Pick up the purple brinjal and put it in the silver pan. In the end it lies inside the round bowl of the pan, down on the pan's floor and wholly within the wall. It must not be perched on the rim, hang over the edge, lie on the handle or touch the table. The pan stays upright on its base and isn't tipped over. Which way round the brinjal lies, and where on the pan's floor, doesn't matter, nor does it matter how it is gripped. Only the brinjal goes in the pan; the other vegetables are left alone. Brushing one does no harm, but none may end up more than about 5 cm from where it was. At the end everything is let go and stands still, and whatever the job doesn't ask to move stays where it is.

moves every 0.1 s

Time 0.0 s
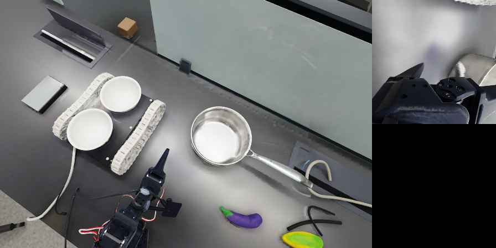C568 R489632267524581554534441574096

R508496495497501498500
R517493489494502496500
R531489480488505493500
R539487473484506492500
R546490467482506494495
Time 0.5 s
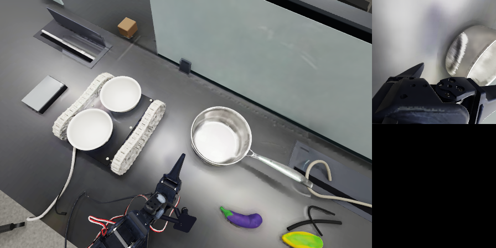C568 R503627258538585536530451582096

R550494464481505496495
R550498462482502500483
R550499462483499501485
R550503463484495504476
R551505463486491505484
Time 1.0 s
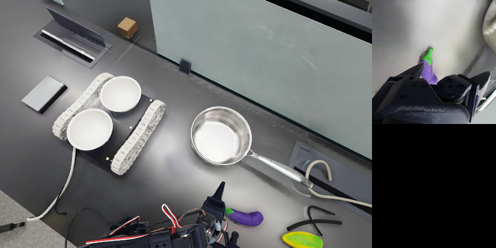C568 R528627240538592509524481595070

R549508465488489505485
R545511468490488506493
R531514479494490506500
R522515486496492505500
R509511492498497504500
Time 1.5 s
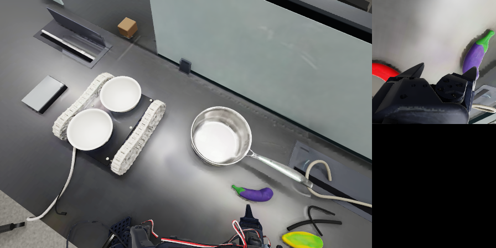C568 R546632230531595503506495600059

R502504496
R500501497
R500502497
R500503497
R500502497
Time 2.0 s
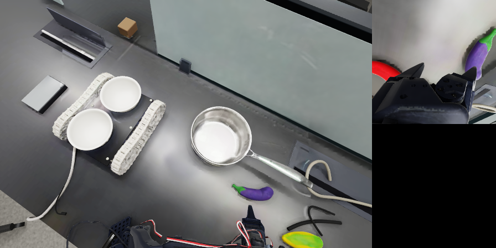C568 R547632230531595502506496600059

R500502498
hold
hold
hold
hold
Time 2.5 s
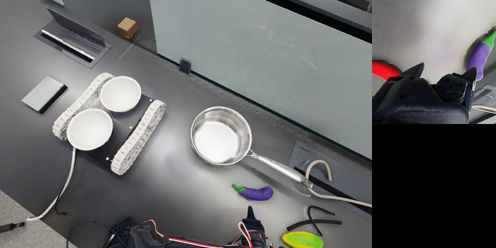C568 R547633229530595502507496600059

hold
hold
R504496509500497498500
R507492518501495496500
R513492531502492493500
